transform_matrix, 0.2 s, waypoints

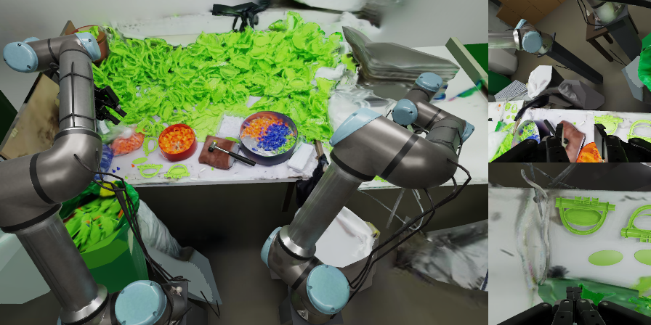R 566 -678 98, 0 0 -100, -1 100 0, 3. L 571 364 331, -36 -65 -67, -12 74 -66, 40. Camera -99 -35 1037, 54 -2 -84, -7 -100 -2
right matrix: -1.000 -0.011 -0.001 0.566 -0.011 1.000 -0.004 -0.678 0.001 -0.004 -1.000 0.098; gripper: 0.003
left matrix: -0.926 -0.120 -0.358 0.571 0.157 0.739 -0.655 0.364 0.343 -0.663 -0.666 0.331; gripper: 0.040

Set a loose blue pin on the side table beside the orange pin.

right matrix: -1.000 -0.006 -0.001 0.505 -0.006 1.000 -0.004 -0.781 0.001 -0.004 -1.000 0.079; gripper: 0.000
left matrix: -0.926 -0.121 -0.358 0.571 0.157 0.740 -0.655 0.364 0.344 -0.662 -0.666 0.331; gripper: 0.039
